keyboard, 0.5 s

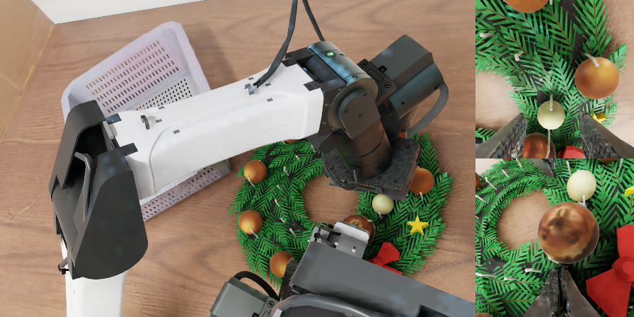R -133 669 245, 18 63 75, 86 28 -44, 0. L -59 636 323, 4 100 1, 90 -3 -44, 44. Camera 699, -33 79 52, 92 39 0

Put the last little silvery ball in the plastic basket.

L> a1 f1
